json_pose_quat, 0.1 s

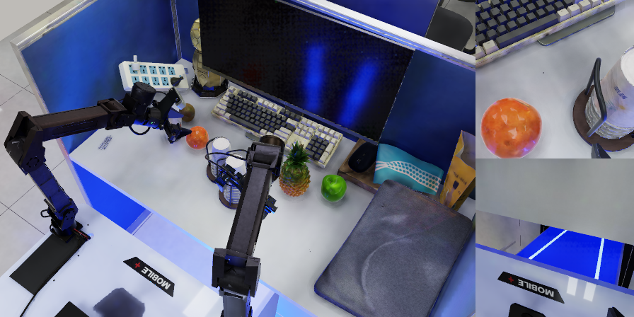R 240 -147 240, -3 40 -92, 2 -92 -40, 82. L 413 161 178, 68 -44 -59, -53 -85 2, 71. Camera -294 -497 1241, 51 33 -79, 55 -84 0
{"right": {"position": [0.240, -0.147, 0.240], "rotation": [0.203, -0.979, -0.013, 0.014], "gripper": 0.082}, "left": {"position": [0.413, 0.161, 0.178], "rotation": [0.134, 0.857, -0.243, 0.434], "gripper": 0.071}}

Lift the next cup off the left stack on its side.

{"right": {"rotation": [0.203, -0.979, -0.013, 0.015]}, "left": {"position": [0.395, 0.104, 0.189], "rotation": [0.166, 0.833, -0.318, 0.421], "gripper": 0.070}}
